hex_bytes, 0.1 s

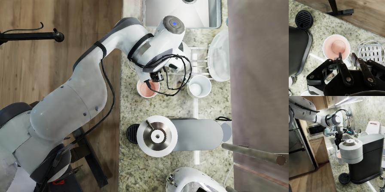R 25 991 209, -19 96 -22, -39 13 91, 32. Camera 1132, 1 99 12, 100 -1 0

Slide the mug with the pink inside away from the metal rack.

8027FD8077F780A7FAA25
